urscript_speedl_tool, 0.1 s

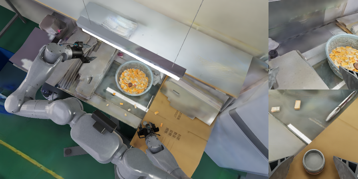R 84 1346 184, -15 71 69, 98 0 21, 53. L -254 1085 587, 71 60 38, 48 -2 -87, 83. Camera 1373, 1 95 30, 100 -1 0

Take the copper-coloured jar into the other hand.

speedl(in_tool([-0.008, 0.004, 0.015, 0.00, 0.00, 0.00]), a=5) # right
rq_move(92) # right
speedl(in_tool([0.000, 0.000, 0.000, 0.00, 0.00, 0.00]), a=5) # left
rq_move(0) # left
